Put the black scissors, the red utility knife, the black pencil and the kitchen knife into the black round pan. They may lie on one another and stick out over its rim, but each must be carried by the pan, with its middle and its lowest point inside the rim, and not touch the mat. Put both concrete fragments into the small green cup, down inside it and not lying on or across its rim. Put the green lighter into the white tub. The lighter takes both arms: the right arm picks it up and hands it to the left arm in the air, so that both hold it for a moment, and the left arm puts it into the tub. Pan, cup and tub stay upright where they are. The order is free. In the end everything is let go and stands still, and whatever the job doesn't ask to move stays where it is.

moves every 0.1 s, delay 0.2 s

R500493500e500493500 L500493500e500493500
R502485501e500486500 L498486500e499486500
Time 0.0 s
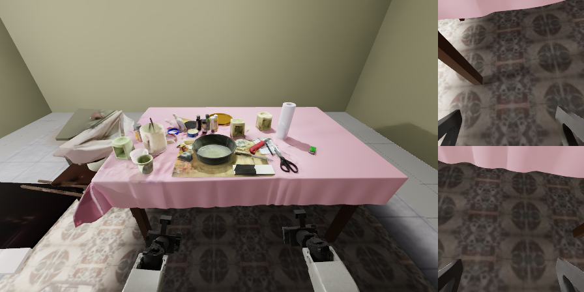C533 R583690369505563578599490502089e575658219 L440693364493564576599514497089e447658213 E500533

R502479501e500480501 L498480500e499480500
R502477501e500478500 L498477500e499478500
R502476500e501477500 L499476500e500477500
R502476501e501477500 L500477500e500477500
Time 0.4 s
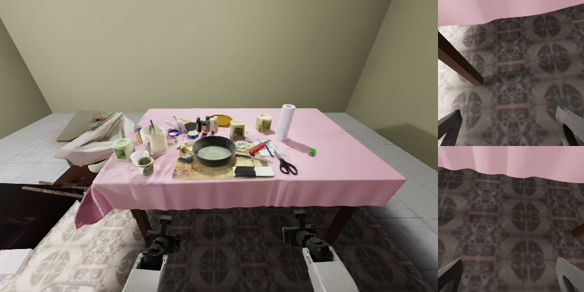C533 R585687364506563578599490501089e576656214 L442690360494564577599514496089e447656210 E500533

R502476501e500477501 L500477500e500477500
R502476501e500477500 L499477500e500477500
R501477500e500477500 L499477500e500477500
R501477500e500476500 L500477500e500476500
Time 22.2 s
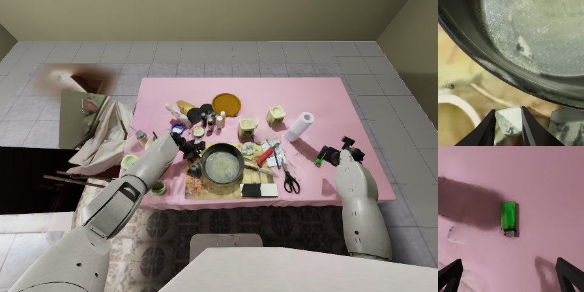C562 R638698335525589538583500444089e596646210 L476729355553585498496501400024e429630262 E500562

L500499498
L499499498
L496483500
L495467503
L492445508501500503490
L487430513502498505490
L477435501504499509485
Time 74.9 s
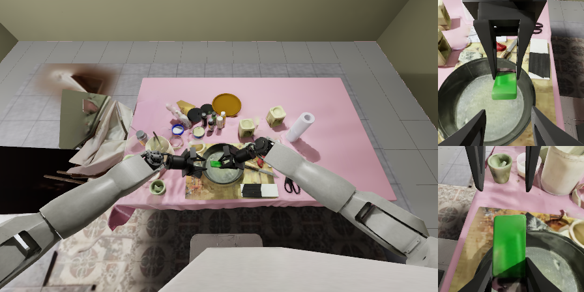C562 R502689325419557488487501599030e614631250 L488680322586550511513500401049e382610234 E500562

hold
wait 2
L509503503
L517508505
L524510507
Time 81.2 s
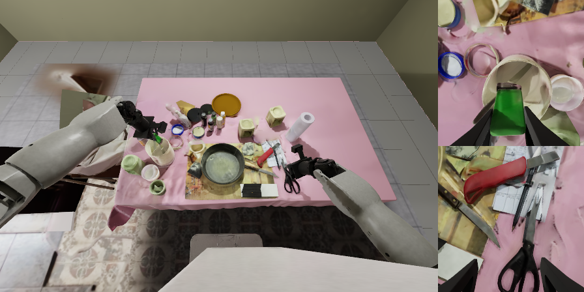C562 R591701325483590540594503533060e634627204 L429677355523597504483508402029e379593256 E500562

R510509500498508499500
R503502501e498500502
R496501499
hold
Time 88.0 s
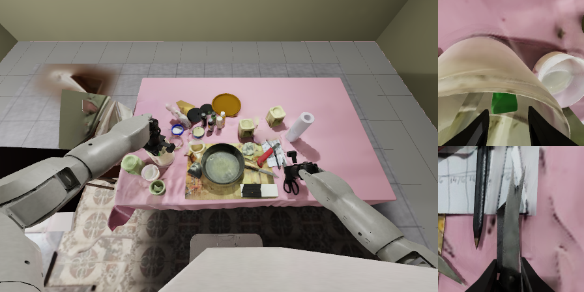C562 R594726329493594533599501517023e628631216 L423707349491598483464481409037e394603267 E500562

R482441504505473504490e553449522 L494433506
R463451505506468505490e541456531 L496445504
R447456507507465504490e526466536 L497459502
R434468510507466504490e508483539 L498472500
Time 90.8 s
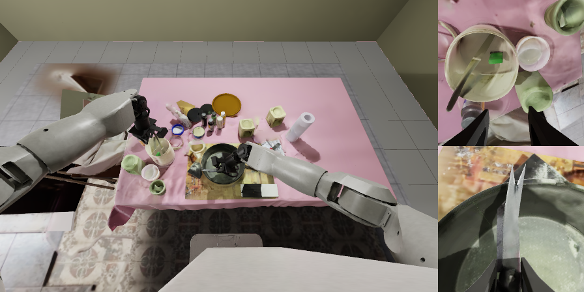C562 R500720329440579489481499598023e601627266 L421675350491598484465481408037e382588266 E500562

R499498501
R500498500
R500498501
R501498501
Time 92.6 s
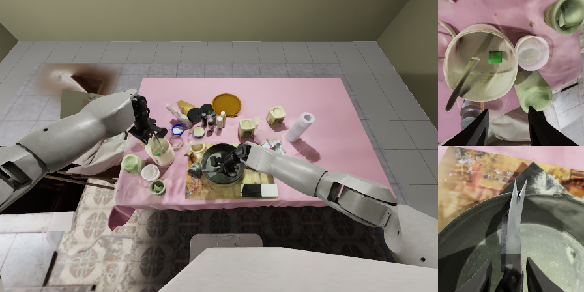C562 R498717329439578490480497598033e602626267 L421675350491598483465481408037e382588266 E500562

R545463524504489493500
R562481533505490494500
R574497531504491492500
R577504525503491491500
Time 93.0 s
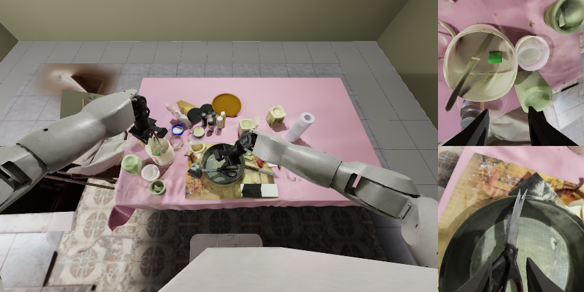C562 R507701333445582484467496594033e611619271 L421675349491598483465481408037e382588266 E500562

R572502524503490493500e518484502
R570498527503489493500e514485503
R569500528503490493500
R568500528503490493500
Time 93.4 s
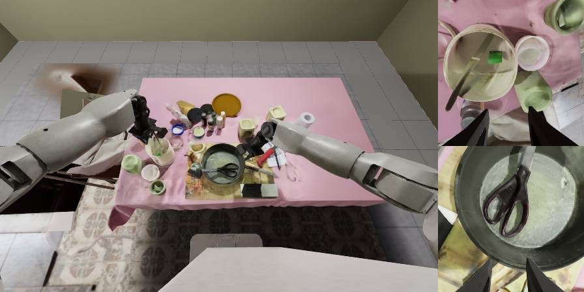C562 R536703341457588479452497588033e619611274 L421675350491598483465481408037e382588266 E500562

R567510526503490493500
R565518525503490493500
R548520518502492494500
R530518512501494496500
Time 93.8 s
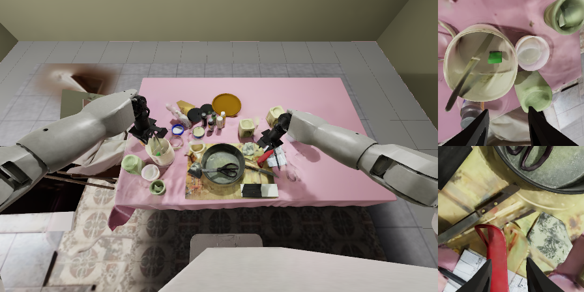C562 R563706352468592477438498579033e622607277 L421675350491598483465481408037e382588266 E500562

R507509506501496499500
R498502503
R497499501
hold
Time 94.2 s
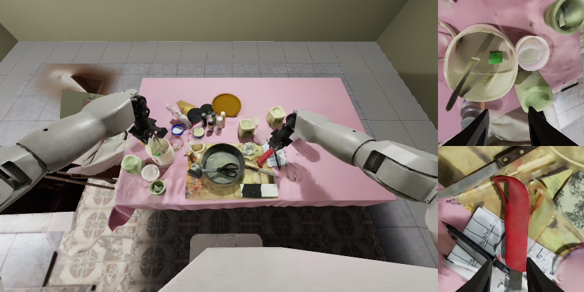C562 R575712355475594476433501574033e618607279 L421675350491598483465481408037e382588266 E500562

hold
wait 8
R496513499500502500523
R493529498500503500523
R492533497499501500513
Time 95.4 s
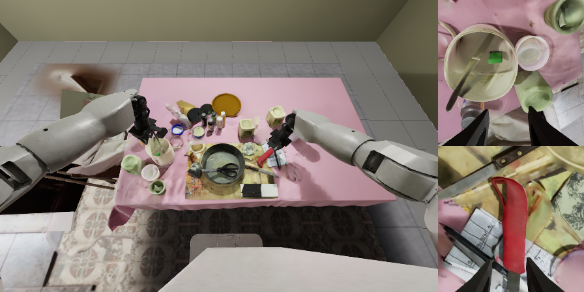C562 R574713356475594477433500574038e617607279 L421675350491598483465481408037e382588266 E500562

R492533492
R495523495
R498514499
R499508500
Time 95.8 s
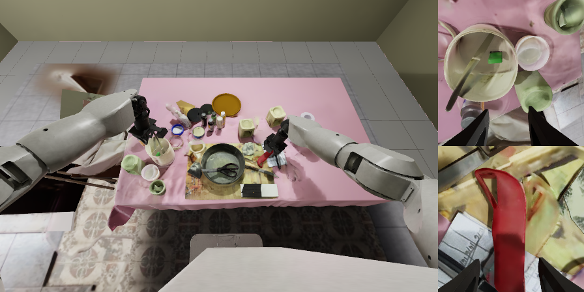C562 R572725355474594477434500575056e608612281 L421675350491598483465481408037e382588266 E500562

R500505501
R501502500
hold
hold
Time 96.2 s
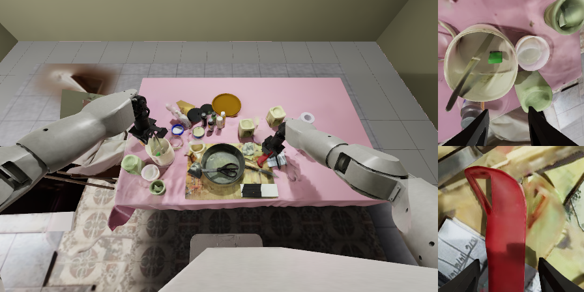C562 R571729355474594477434500575056e602614281 L421675350491598483465481408037e382588266 E500562

hold
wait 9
R500499500500500500460
R500498500500500500460
R500498500500500500460
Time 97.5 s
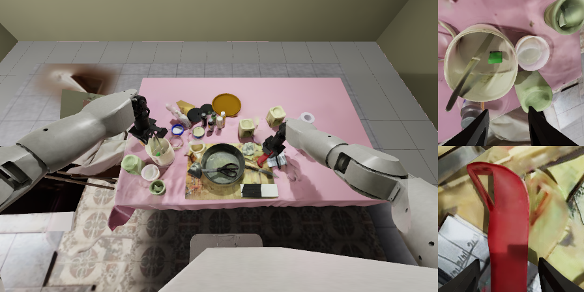C562 R572729355474594477434501575049e602614282 L421675350491598483465481408037e382588266 E500562

R500498500500501500470
R500498500500501500470
R500498500500500500470
hold
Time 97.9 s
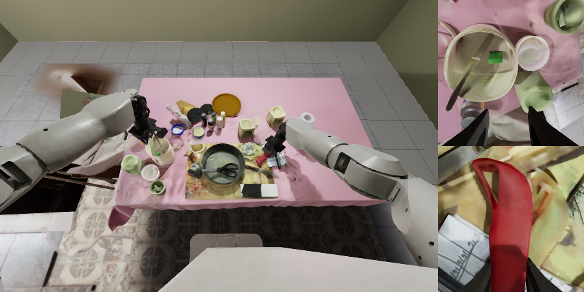C562 R572729355474594477434501575031e602614282 L421675350491598483465481408037e382588266 E500562

hold
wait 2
R500490500
R500480500
R499464500501503499490
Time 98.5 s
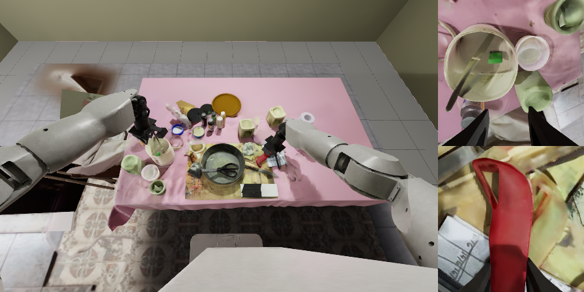C562 R571729355474594477434501575031e604614281 L421675350491598483465481408037e382588266 E500562

R503468503501504498490
R502457504502505498490
R489451502503511493490
R480462501503509496490
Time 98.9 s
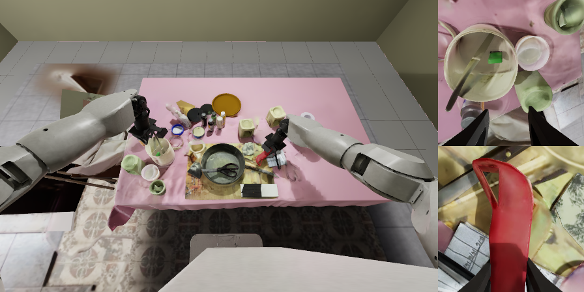C562 R570719354476595478437502578031e614610279 L421675350491598483465481408037e382588266 E500562

R477461502504511495490
R457472499504514492490
R436479496504514492490
R426492497504514493490e464516508
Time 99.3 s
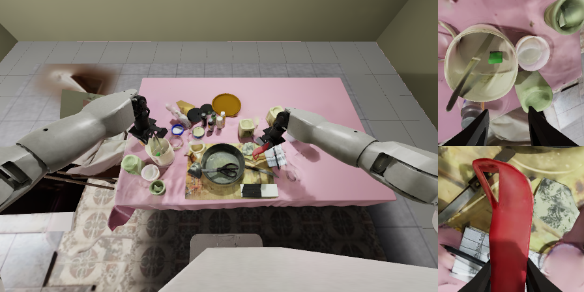C562 R563704355482597486452504588031e620606278 L421675350491598483465481408037e382588266 E500562

R418496494504513494490e454520509
R419500493503513494490
R422503490503513493490
R432518494503512493490
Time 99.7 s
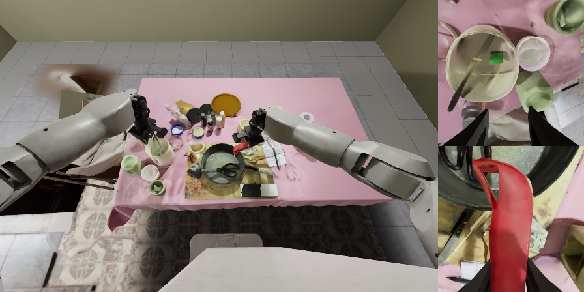C562 R537700356492600496474502596031e609610281 L421675350491598483465481408037e382588266 E500562

R441532496503511494490
R463540498502507496490e445519493
R479543495500503498490e457518489
R492534493
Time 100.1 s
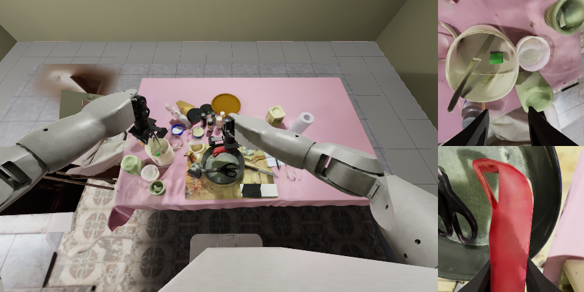C562 R514708355500600500489500599031e589617284 L421675350491598483465481408037e382588266 E500562

R499522496
R501508502
R499498505
R500497503
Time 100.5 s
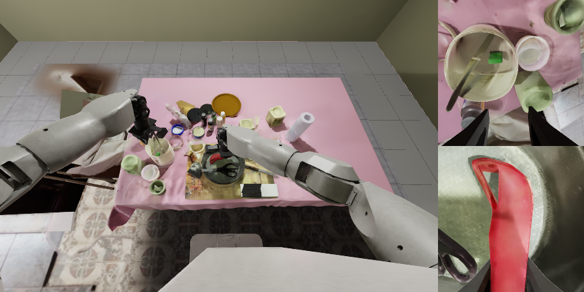C562 R511721351502600498490502599031e578622280 L421675350491598483465481408037e382588266 E500562

R500497503
R500497503
R500497502
R499497502
R499497502
R500498501
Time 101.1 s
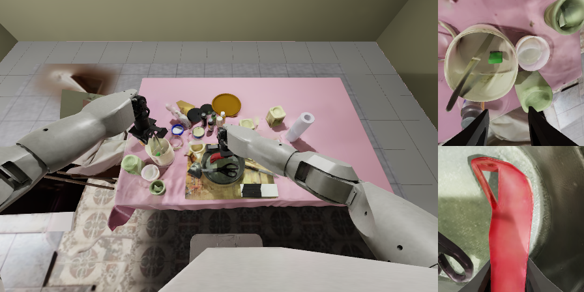C562 R512721352502600499490501600031e578622280 L421675350491598483465481408037e382588266 E500562

R499498500
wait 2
R500499500500500500514
R500498500500500500512
R500498500500500501511
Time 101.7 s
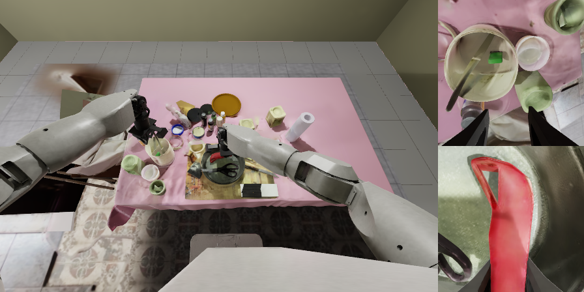C562 R512721353502600499490501600031e578622280 L421675350491598483465481408037e382588266 E500562

hold
hold
hold
hold
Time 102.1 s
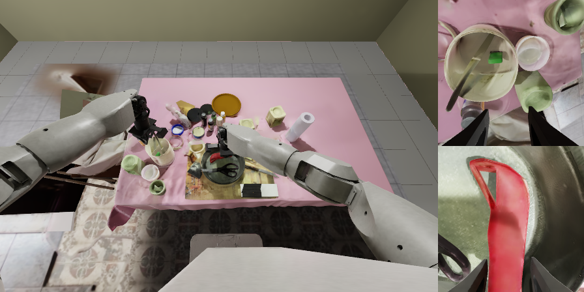C562 R511721353501600500491500600041e578622281 L421675350491598483465481408037e382588266 E500562

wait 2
R500487500
R500474500
R504460501504510503500
R508451505508521507500
R533467500510527510500
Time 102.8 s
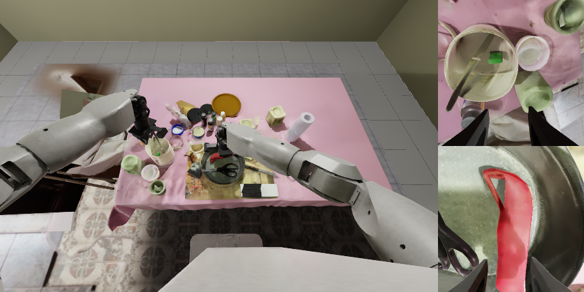C562 R509715352500600500492500600041e582622280 L421675350491598483465481408037e382588266 E500562

R554488492510528511500
R572507482509531511500e534548408
R580510480510535513500e515556388
R589505485514541515500e501557375
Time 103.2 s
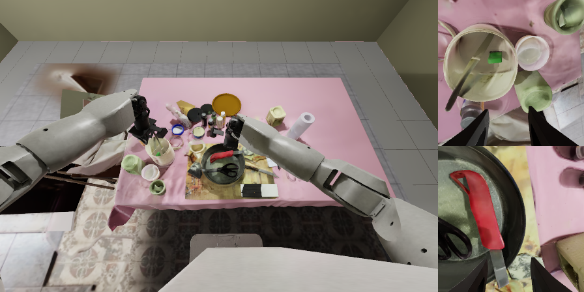C562 R518700357490598516523486596041e596625271 L421675350491598483465481408037e382588266 E500562

R602501487518548518500e490556364
R626502488520555519500e482552356
R648506485521561520500e472549350
R664511481522567521500e458545348
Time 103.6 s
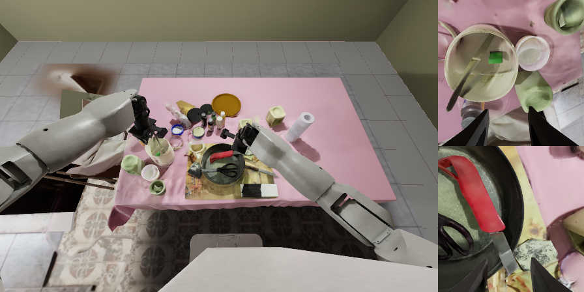C562 R526700355483595525542484589041e598635254 L421675350491598483465481408037e382588266 E500562

R679516477523572523500e445540351
R683529474519578523500e429534366
R687542471515583523500e417527385
R682553466509581522500e421520406
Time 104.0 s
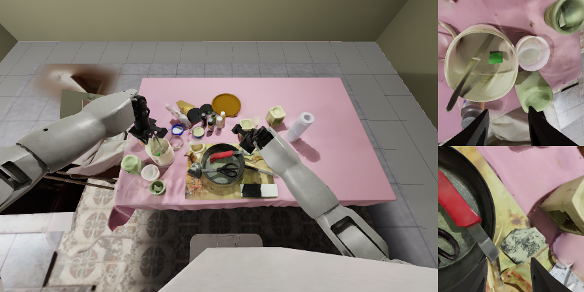C562 R536698358478590539563483576041e592642238 L421675350491598483465481408037e382588266 E500562

R671562460502575520500e431513428
R643561456499562516500e447508445
R607553457497546512500e464503461
R563539463496528507500e478501475
